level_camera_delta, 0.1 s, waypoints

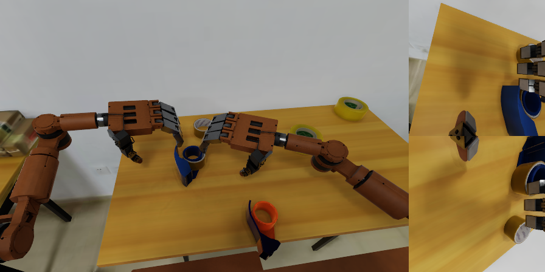R 113 563 430, 15 99 4, 32 -1 -95, 113, tips -129 -33 146, -222 -158 107, -201 -192 108, -173 -218 96. L -206 537 463, -25 97 1, 44 11 89, 115, tips -132 40 142, -208 171 111, -182 201 111, -153 224 96. Base. Head -8 45. Camera 616, 0 71 70, 100 0 0

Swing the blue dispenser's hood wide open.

R500500500499501500500t500499500i500500500m501500500r500500500 L480502489499495501499t500500500i500500499m500500500r500500500 B500500500 E500499
